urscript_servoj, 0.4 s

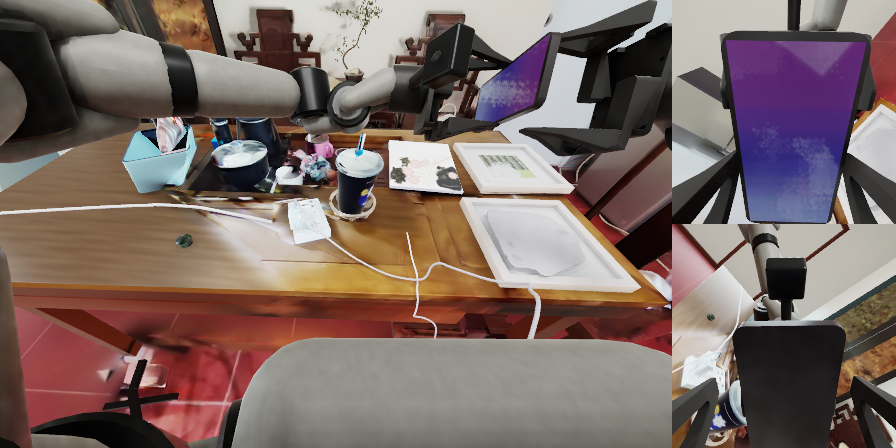R joints -81 90 -85 -105 55 -74 -48, 363 -174 347, 14 99 0, 57 -8 81, 89. L joints -87 37 -81 -98 33 -46 -14, 401 -146 327, -14 -99 -1, -57 9 -82, 70. Torso joints 469. Base. Camera 64 60 432, 69 0 -72, 0 -100 0
servoj([-1.4210, 1.5782, -1.4876, -1.8254, 0.9677, -1.2880, -0.8450]) # right
rq_move(3) # right
servoj([-1.5251, 0.6437, -1.4128, -1.7134, 0.5792, -0.8097, -0.2505]) # left
rq_move(58) # left
set_torso([0.469])
set_base([0.000, 0.000, 0.0000])

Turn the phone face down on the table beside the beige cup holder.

servoj([-1.4401, 1.5634, -1.4930, -1.8408, 0.9207, -1.2651, -0.7813]) # right
rq_move(120) # right
servoj([-1.5247, 0.6432, -1.4122, -1.7130, 0.5802, -0.8110, -0.2568]) # left
rq_move(174) # left
set_base([0.000, 0.000, -0.0003])
